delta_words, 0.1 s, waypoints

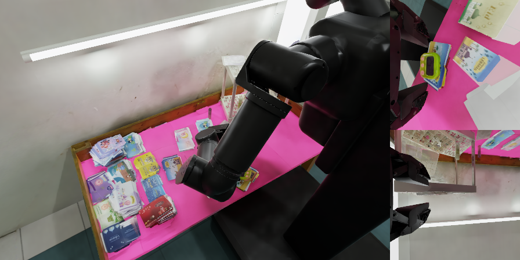R 424 624 872, -72 0 70, 0 -100 0, 43. L 205 884 572, 47 86 -18, 34 1 94, 82. Camera 919, 0 73 68, 100 0 0

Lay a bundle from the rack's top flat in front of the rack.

R right 0 tipaway 0 close 1 L left 26 up 54 away 11 tipaway 0
